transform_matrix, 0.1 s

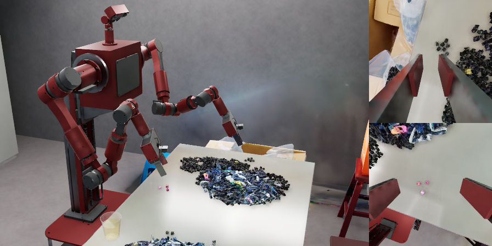R 399 -319 118, 39 15 -91, 34 -94 -1, 92. L 617 131 83, 47 12 -88, 24 -97 0, 22. Camera 983 -1680 849, -32 88 -34, 94 34 0
right matrix: 0.855 0.337 0.394 0.399 0.303 -0.941 0.148 -0.319 0.421 -0.006 -0.907 0.118; gripper: 0.092
left matrix: 0.851 0.239 0.469 0.617 0.209 -0.971 0.116 0.131 0.483 -0.001 -0.876 0.083; gripper: 0.022

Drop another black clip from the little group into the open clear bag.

right matrix: 0.855 0.337 0.394 0.399 0.303 -0.942 0.148 -0.319 0.421 -0.007 -0.907 0.118; gripper: 0.091
left matrix: 0.797 0.380 0.470 0.642 0.328 -0.925 0.192 0.100 0.508 0.001 -0.861 0.072; gripper: 0.020
